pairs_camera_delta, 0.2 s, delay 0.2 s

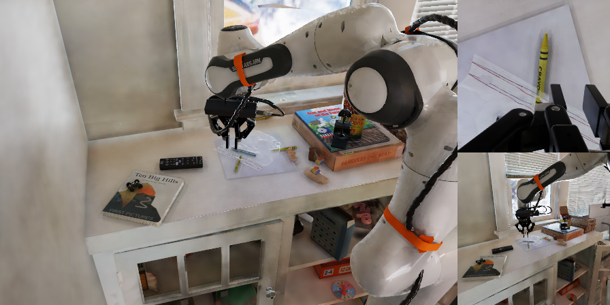R 10 -25 1133, -1 82 57, -99 -11 13, 22. Camera 714, 0 -82 -57

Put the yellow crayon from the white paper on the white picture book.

position x=+15 y=-3 z=-2 rotation rx=+0.3 ry=+2.8 rz=+1.3 grip=-1
